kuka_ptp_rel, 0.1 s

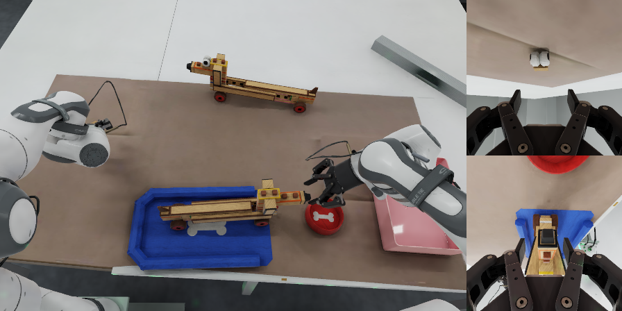R joints 28 -26 -21 -149 33 121 74, 368 -222 168, -8 58 -81, -99 -14 0, 59. L joints -14 4 21 -133 116 159 45, 606 538 96, 67 47 -58, -58 81 -1, 70. Camera 0 -1 975, 51 1 -86, 6 -100 2

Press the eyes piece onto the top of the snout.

R: PTP_REL {A1 0.05, A2 -0.12, A3 -0.08, A4 -0.06, A5 -0.09, A6 0.00, A7 0.05}
R: GRIP(59.5)
L: PTP_REL {A1 0.07, A2 0.67, A3 -0.07, A4 0.38, A5 0.65, A6 -0.10, A7 -0.76}
L: GRIP(70.1)
